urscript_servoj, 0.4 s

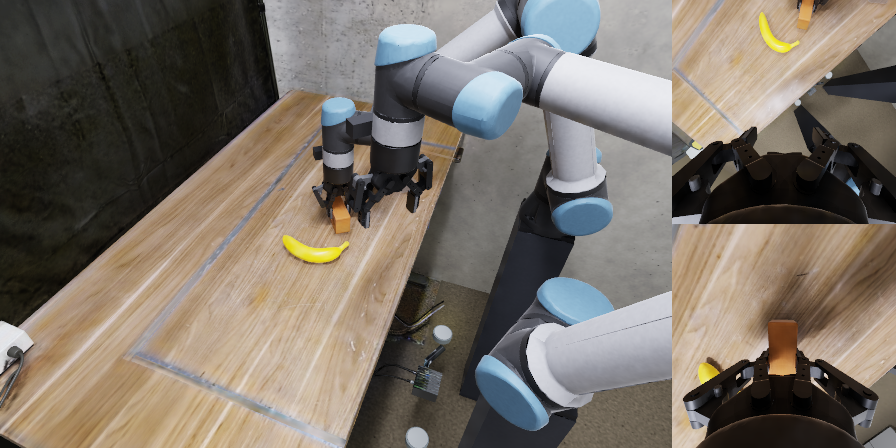R joints -171 -67 109 -132 -90 62, 525 -26 48, -1 0 -100, -79 -61 1, 35. L joints -205 -118 117 -89 -90 18, 326 248 304, 0 0 -100, -67 -74 0, 85. Camera 191 826 790, 28 -70 -65, -93 -37 0
servoj([-2.9796, -1.1704, 1.9026, -2.2951, -1.5680, 1.0817]) # right
rq_move(151) # right
servoj([-3.5696, -2.0523, 2.0362, -1.5609, -1.5725, 0.3138]) # left
rq_move(0) # left

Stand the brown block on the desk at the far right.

servoj([-2.9786, -1.2016, 1.8879, -2.2510, -1.5694, 1.0829]) # right
rq_move(193) # right
